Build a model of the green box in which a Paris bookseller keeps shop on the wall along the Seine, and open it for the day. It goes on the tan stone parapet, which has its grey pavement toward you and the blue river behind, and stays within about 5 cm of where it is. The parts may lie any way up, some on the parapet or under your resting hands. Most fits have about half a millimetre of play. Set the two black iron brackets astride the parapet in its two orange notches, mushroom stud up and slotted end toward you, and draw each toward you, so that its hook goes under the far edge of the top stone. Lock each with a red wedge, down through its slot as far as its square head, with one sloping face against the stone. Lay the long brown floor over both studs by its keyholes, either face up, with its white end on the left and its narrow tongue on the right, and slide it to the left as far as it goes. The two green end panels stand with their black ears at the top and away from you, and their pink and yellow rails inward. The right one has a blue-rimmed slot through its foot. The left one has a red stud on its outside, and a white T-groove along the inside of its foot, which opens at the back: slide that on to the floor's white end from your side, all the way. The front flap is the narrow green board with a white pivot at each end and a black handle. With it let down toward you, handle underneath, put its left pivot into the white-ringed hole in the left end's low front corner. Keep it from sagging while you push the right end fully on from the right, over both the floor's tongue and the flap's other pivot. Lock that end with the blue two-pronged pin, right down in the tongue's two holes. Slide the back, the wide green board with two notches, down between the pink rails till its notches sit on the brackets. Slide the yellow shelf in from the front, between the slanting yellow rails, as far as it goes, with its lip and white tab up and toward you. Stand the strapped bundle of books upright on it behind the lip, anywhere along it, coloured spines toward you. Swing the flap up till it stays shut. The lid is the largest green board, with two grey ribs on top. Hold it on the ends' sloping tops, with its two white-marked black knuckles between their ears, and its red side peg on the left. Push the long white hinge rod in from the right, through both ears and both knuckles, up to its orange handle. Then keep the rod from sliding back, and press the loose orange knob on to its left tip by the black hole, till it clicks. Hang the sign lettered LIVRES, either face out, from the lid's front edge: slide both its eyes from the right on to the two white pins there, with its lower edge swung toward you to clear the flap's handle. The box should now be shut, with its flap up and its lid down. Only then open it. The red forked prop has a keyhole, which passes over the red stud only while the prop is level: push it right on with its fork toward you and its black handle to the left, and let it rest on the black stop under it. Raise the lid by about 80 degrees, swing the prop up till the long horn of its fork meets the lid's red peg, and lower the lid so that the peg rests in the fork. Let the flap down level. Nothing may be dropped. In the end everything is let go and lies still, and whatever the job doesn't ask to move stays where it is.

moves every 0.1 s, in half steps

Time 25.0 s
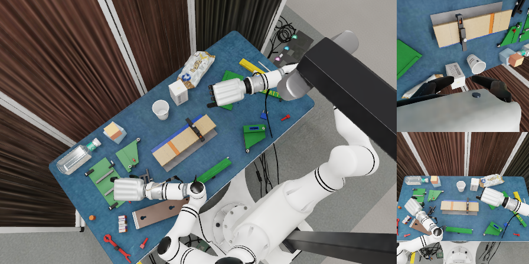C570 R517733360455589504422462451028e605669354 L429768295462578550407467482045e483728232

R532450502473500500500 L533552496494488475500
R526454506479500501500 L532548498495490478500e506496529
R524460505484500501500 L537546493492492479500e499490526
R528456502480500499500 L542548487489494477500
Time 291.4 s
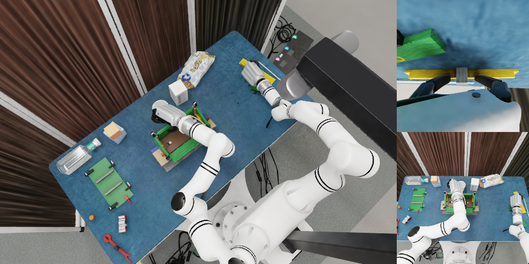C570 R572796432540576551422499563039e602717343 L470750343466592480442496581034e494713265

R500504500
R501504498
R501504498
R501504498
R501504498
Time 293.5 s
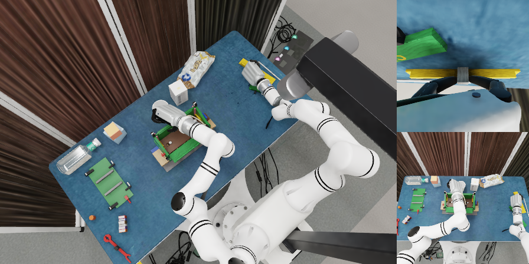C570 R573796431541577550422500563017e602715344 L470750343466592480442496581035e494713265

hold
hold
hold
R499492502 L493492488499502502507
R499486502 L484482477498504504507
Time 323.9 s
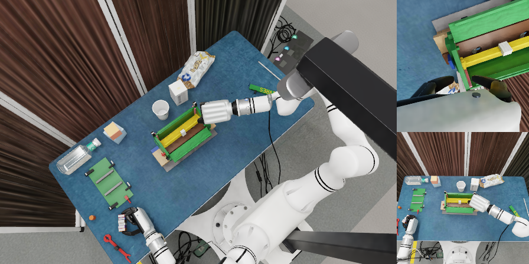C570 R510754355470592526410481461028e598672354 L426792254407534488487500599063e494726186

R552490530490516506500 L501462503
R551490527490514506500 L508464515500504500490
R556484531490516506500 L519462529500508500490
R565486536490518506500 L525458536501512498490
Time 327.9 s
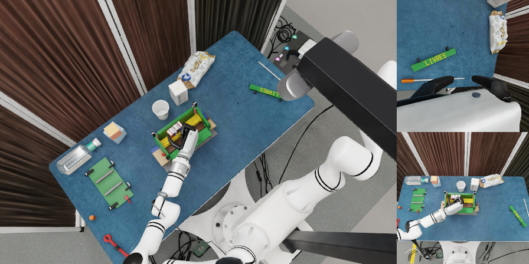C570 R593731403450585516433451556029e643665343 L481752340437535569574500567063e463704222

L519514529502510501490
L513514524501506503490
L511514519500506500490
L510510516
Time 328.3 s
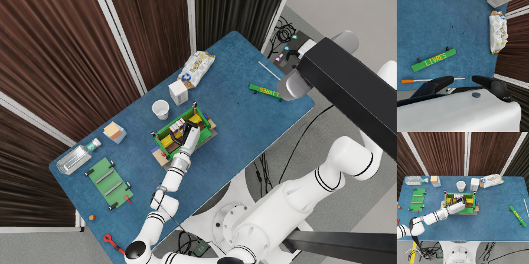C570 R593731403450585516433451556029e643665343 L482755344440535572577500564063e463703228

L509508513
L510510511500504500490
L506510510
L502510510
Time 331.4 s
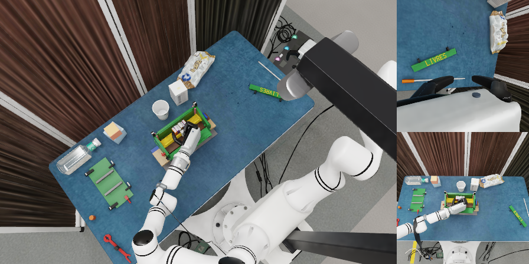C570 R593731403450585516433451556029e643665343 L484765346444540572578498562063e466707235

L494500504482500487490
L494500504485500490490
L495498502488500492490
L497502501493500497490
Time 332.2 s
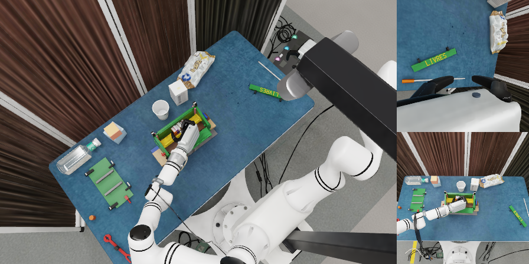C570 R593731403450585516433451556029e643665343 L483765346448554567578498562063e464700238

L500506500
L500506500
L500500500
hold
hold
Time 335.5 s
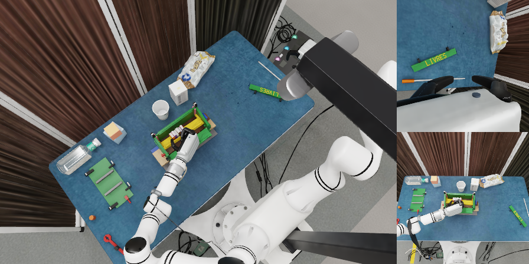C570 R593731403450585515433451556029e643665343 L483763338450550571579494561063e462701230

L485544475490498502490
L487544476488498501490
L489544477487496500490
L489544477486496502490
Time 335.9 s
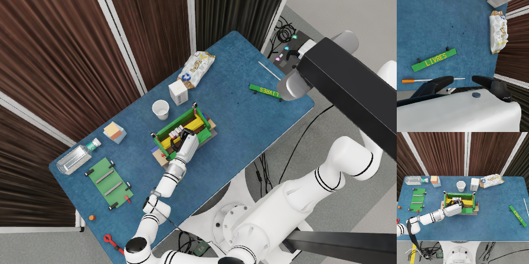C570 R593731403450585515433451556029e643665343 L483763338450549571579493561063e462701230

L489544477488496503490
L489544477488498503490
L489542477486498502490
L488542479486496502490
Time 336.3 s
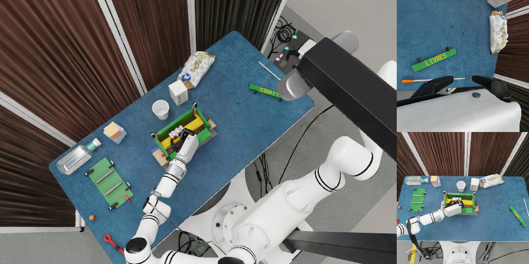C570 R593731403450585515433451556029e643665343 L483763338450549571579493561063e462701230

L490542480486496502490
L490542480488498503490
L490542480488498503490
L488544479486498502490
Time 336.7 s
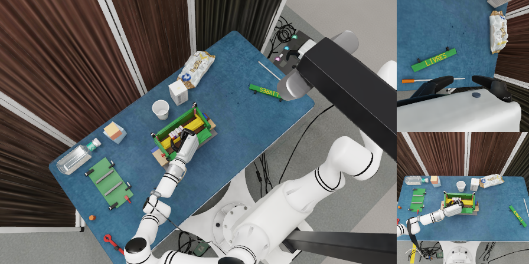C570 R593731403450585515433451556029e643665343 L483763337450549571579493561063e462701230

L486548478486496502490
L484552477484496501490
L500500500500500500490
hold
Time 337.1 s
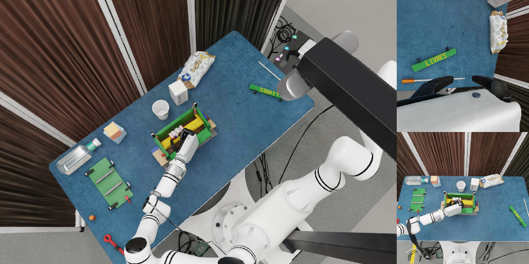C570 R593731403450585515433451556029e643665343 L483764338450550571579493561063e462701230

L499506497
L499506497
L499506497
L500504500498500499521
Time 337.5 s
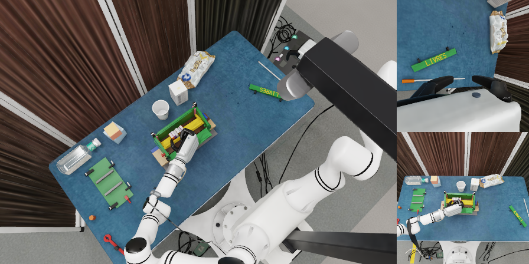C570 R593731403450585515433451556029e643665343 L483764338450550571579493561063e462701230

L502504501498500499521
L502504501498500499517
L502500501500500500506
hold
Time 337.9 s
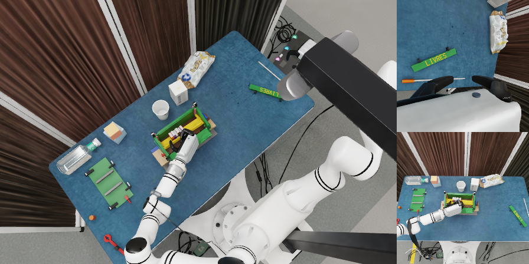C570 R593731403450585515433451556029e643665343 L483765337450551570579494561070e462701230

L501496503
L501496503
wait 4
L504496495496498500500
L509494491493498501500
L513496486488498501500
L514502485485496504500
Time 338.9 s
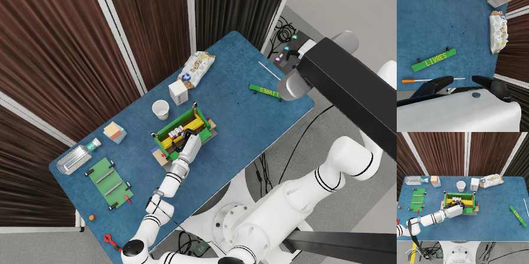C570 R593731403450585515433451556029e643665343 L486764336449554567579498562071e461699229

L517506488492498503500
L514512493
L512514497
L510510498
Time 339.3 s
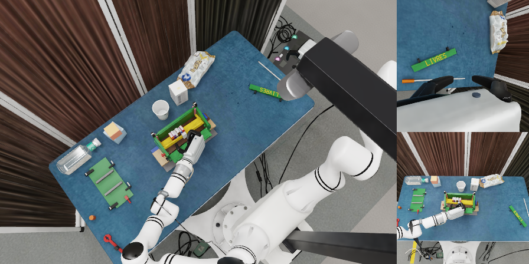C570 R593731403450585515433451556029e643665343 L489765335448555566578500562071e461700227

L507510499
L509512500
L509512500
L503510499
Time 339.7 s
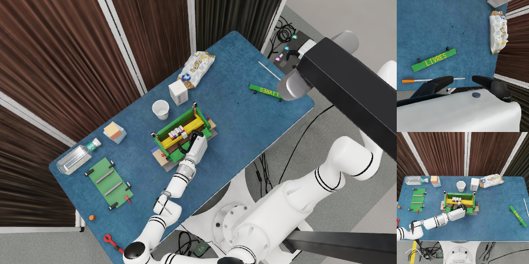C570 R593731403450585515433451556029e643665343 L491767335449555566579499562071e462702228

L498510499
L497510501
L498508499
L499504497
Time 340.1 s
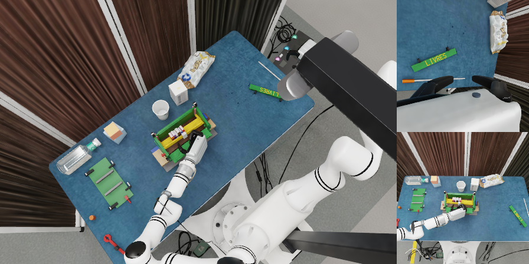C570 R593731403450585515433451556029e643665343 L491768335448555565578499562071e463703228

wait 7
L499502502
L498502504
L495502506
L497502512
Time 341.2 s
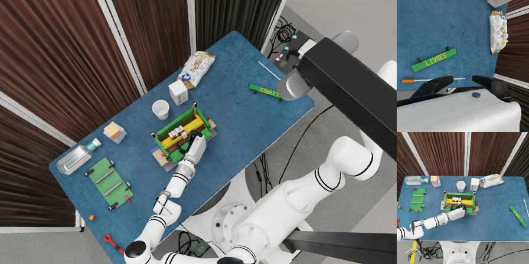C570 R593731403450585515433451556029e643665343 L489769336448555565578500563071e463703228

L497502512
L497502512
L495502511
L497502512
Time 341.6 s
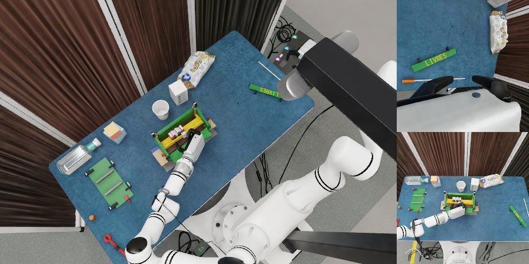C570 R593731403450585515433451556029e643665343 L488769338448555565578500563071e463702231

L497502510
L497502510
L497502510
L498502508
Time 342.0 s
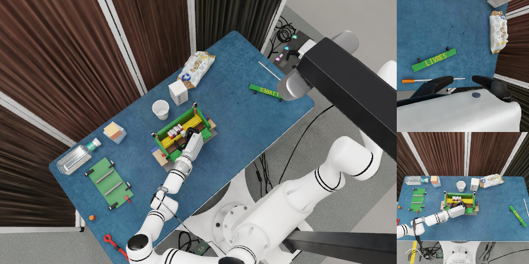C570 R593731403450585515433451556030e643665343 L487770339448555565578500563071e463702232

L499502506
L499502506
L498500508
L498500508
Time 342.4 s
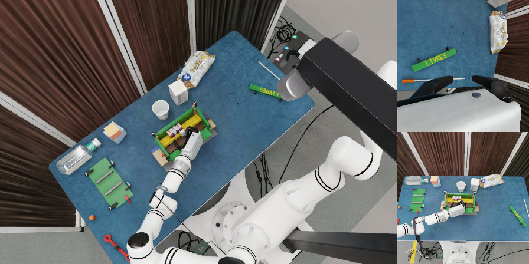C570 R593731403450585515433451556030e643665343 L486770340448555565578500563071e464702234

L499500506
L499502506
L500502504
hold
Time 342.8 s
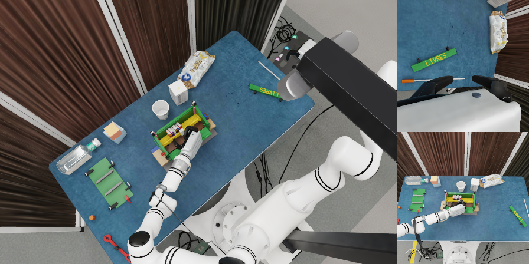C570 R593731403450585515433451556030e643665343 L486770341448555565578499563071e464702234

hold
hold
L503502499
L504502495
L509500486498500499500
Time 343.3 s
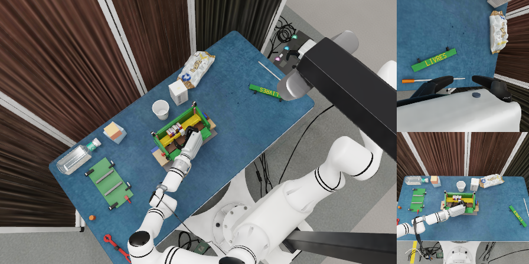C570 R593731403450585515433451556030e643665343 L487771340448555565578500562071e464703234

L515498478
L516486466500498500493
L519478456500498500493
L500466445503498499474
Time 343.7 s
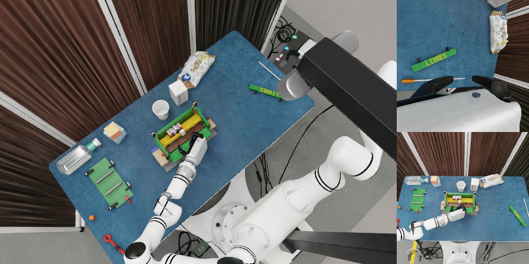C570 R593731403450585515433451556030e643665343 L491768333448555565578500562064e462702226

L478456439505498503477
L460466436510498507460
L459482438514500509460
L468496451509500509478
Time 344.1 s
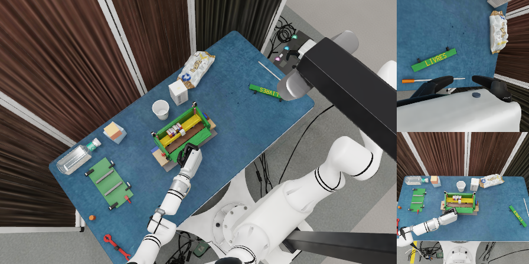C570 R593731403450585515433451556030e643665343 L485763322446550568578499562000e460698215

L498514472511498510500
L522526486516498512500
L548532507514500509500
L559522526511500505500
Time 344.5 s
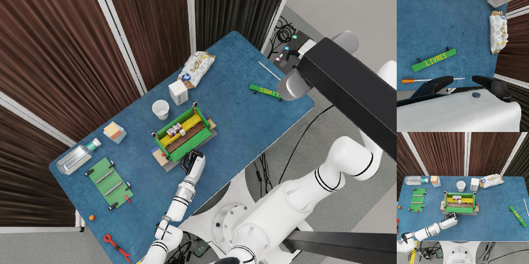C570 R593731403450585515433451556030e643665343 L488768319442539572578501563000e465707211

L564516537509500504500
L558524537505498503500
L554534535505498503500e549564519
L547534531
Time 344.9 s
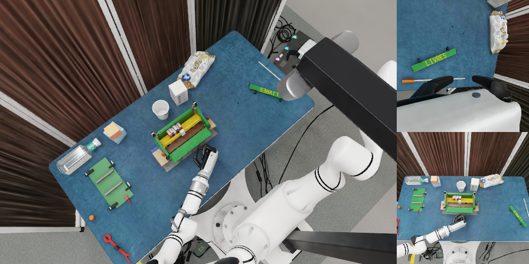C570 R593731403450585515433451556030e643665343 L500773326441533573578501563000e473720215

L534536527504500500500
L520534523
L516530519504500502500
L514516513
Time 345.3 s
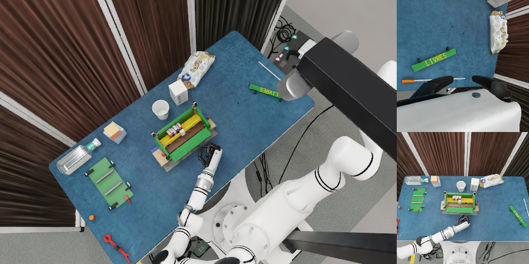C570 R593731403450585515433451556030e643665343 L505781331440531574578500563000e479727221

L502510514
L495508515
L493506514
L494502513
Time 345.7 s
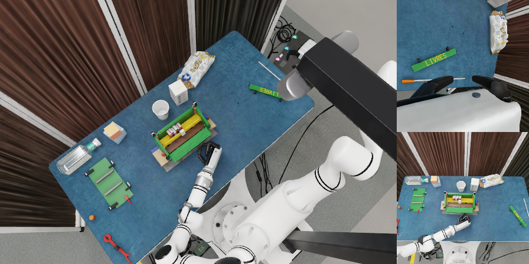C570 R593731403450585515433451556030e643665343 L504783333440531574578500563000e481728224

L494500513
L491500514
L492498512
L493496510
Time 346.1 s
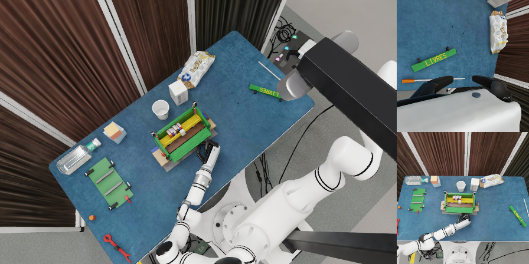C570 R593731403450585515433451556030e643665343 L503784335440531574578501563000e481728227

L494496508
L495496506
L498496504
L499496502
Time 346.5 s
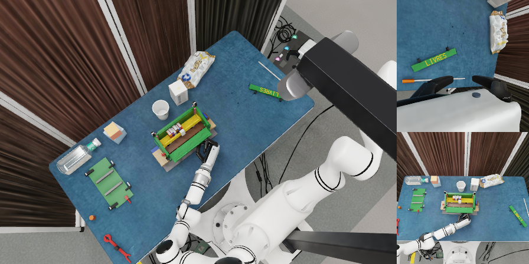C570 R593731403450585515433451556030e643665343 L502784336440531574578500563000e481727228

L499496502
L499496502
L499496502
L499496502
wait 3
L500496500
L500492500
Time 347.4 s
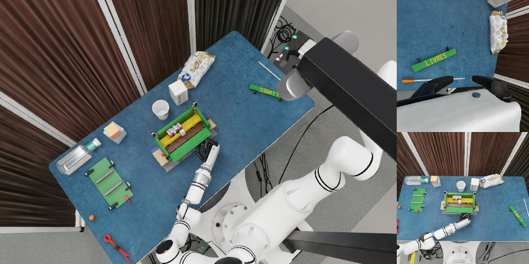C570 R593731403450585515433451556030e643665343 L503783336440531574578500563000e481727228

L500488500
L496488498
L495492497
L495492497
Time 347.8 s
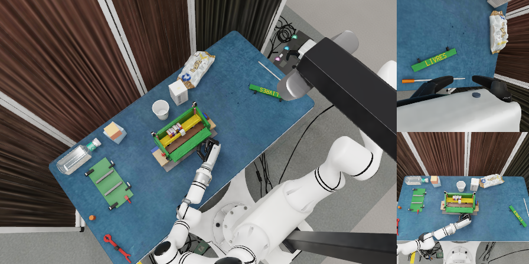C570 R593731403450585515433451556030e643665343 L503781336441530574578500562000e480727227

L495488497
L495490497
L492490498
L492490498
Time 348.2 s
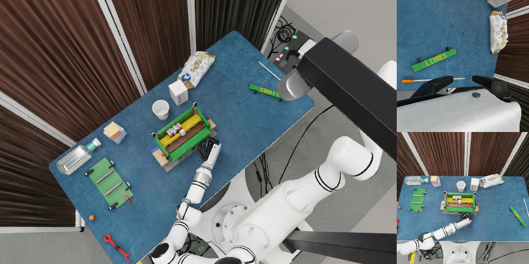C570 R593731403450585515433451556030e643665343 L503778336441530574578500562000e479726225

L492490498
L493492501
L492490503
L492490503e488488506
